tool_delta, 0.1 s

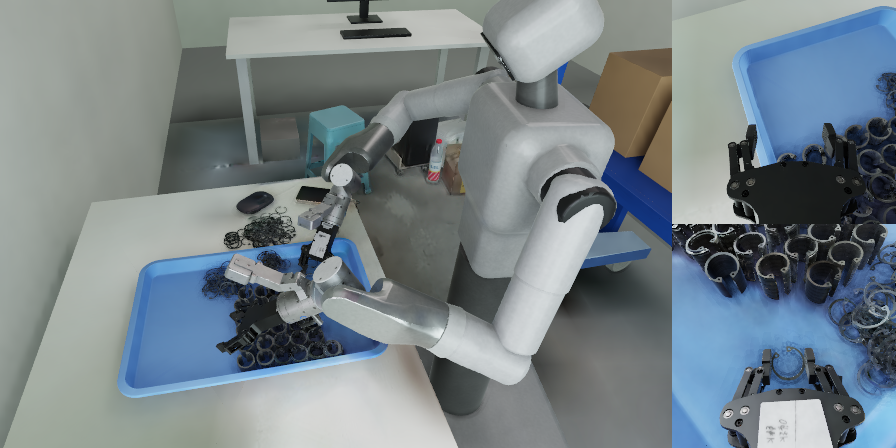R -61 792 806, -35 70 -62, -87 -1 49, 34. L -199 695 554, -82 56 8, 13 4 99, 70. Camera 815, 0 62 79, 100 0 0

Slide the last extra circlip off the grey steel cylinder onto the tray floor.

R496498503500500500497
